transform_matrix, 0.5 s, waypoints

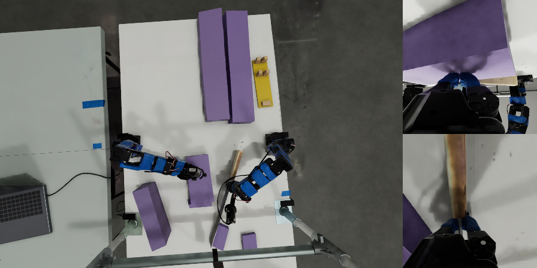R -174 -132 32, -4 6 -100, -31 -95 -4, 2. L -104 19 68, -26 -69 -68, 93 -36 0, 0. Camera 5 4 717, 7 0 -100, -1 -100 0
right matrix: 0.949 -0.313 -0.043 -0.174 -0.310 -0.949 0.059 -0.132 -0.059 -0.042 -0.997 0.032; gripper: 0.002
left matrix: 0.244 0.935 -0.259 -0.104 0.634 -0.356 -0.687 0.019 -0.734 0.004 -0.679 0.068; gripper: 0.000

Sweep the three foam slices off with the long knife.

right matrix: 0.996 0.069 -0.055 -0.186 0.072 -0.996 0.056 -0.169 -0.051 -0.060 -0.997 0.032; gripper: 0.000
left matrix: 0.245 0.935 -0.258 -0.104 0.636 -0.356 -0.685 0.020 -0.732 0.004 -0.681 0.066
